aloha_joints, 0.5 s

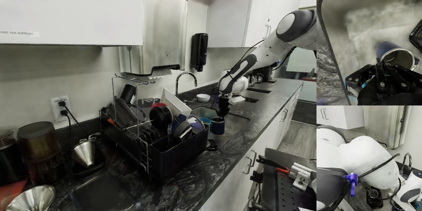R joints -64 54 18 -92 -24 140 -14, 452 -496 -26, -2 2 -100, 37 93 2, 6. Camera 251 562 442, 55 -77 -34, -82 -58 -1
[-1.125, 0.935, 0.322, -1.605, -0.411, 2.447, -0.250, 0.06]

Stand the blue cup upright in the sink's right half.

[-1.105, 1.016, 0.305, -1.538, -0.434, 2.492, -0.240, 0.00]
